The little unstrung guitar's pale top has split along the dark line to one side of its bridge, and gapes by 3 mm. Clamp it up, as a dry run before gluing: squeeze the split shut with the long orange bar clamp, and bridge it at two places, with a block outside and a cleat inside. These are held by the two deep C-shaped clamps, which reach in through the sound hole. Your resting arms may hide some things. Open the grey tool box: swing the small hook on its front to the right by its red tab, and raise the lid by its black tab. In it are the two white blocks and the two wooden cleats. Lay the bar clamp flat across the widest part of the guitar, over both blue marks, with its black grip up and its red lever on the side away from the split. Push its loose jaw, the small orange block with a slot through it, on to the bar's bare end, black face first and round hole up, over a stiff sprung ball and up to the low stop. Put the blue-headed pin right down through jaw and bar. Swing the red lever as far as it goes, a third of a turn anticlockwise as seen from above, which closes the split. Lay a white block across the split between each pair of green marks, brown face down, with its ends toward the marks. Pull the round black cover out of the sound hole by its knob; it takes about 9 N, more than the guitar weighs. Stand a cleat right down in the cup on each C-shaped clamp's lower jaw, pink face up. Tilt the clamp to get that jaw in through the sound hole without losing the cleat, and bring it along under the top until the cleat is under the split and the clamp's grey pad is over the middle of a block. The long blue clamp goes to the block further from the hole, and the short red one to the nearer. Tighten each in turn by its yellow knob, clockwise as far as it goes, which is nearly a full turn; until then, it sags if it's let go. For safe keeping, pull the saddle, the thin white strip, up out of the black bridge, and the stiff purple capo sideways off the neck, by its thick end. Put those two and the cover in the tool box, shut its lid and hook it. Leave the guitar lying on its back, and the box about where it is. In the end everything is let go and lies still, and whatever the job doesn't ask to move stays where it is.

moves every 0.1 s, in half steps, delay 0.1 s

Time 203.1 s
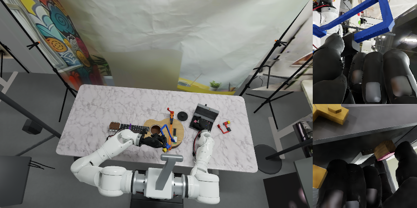C560 R588847405429542556438499422033e569795282 L514781343568559544573445460016e395768291

hold
R500506498
R498512500500502498500
R498512500
R496506500
hold
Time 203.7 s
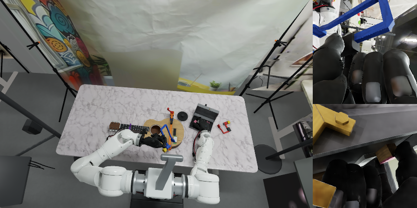C560 R589849405429542557437500422033e569795283 L514781343568559544573445460016e395768291

hold
hold
R498500500500500500465
R500500500500500500465
R500500500500500500479
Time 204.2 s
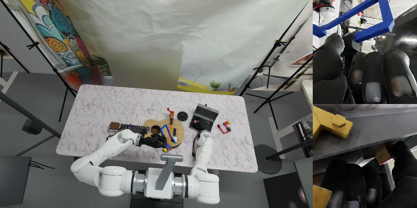C560 R588849405429542557437500422025e569795283 L514781343568559544573445460016e395768291

R500500500500500500479
R500500500500500500479
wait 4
R500478500 L507504508488490501490
R500454500 L511508515476480500490
R497436490502498500490 L515508515472478498490
R494432476502494500490 L515508515472480500490
